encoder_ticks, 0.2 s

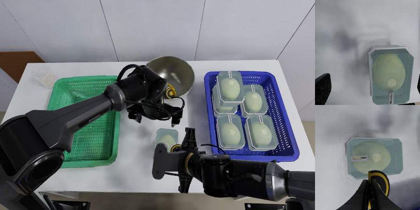R joints 72 83 -45 -37 37 12, 164 -26 152, 40 28 -87, 92 -13 38, 2. L joints -44 108 -83 0 66 -37, 274 37 150, 1 -3 -100, -14 -99 3, 99. Camera 1 5 728, 50 4 -87, 2 -100 -4
2872,2997,1539,1623,2468,2188,2,1546,3278,1101,2045,2798,1631,99

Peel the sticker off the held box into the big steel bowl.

2798,2958,1570,1673,2443,2110,0,1585,3087,1324,2113,2717,1647,100
